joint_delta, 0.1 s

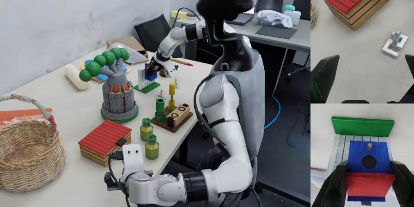R joints -94 -68 92 18 -45 -34 35, 379 -225 86, 49 -9 -87, 17 98 -1, 44. L joints 26 46 38 -2 -20 -6 -66, 181 291 55, 66 -49 -57, -69 -70 -20, 82. Camera -125 688 609, 39 -74 -55, -88 -47 1

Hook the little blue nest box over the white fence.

R500498501508493496491456
